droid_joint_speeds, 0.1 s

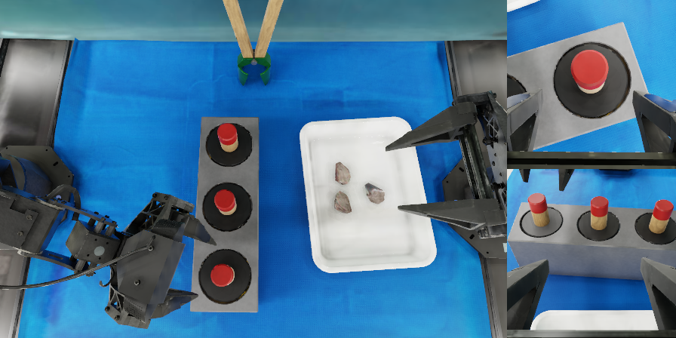R joints 5 -52 53 3 21 -3, -25 -172 292, -7 93 -37, 100 8 0, 67. L joints -20 -13 35 6 26 -7, -131 74 191, -19 -66 -73, -95 30 -2, 66. Camera -136 -2 676, 29 1 -96, 2 -100 -1

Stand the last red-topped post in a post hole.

[0.00, 0.00, 0.00, 0.00, 0.00, 0.00, 0.03, -0.03, -0.40, -0.02, -0.03, 0.43, 0.03, 0.01]
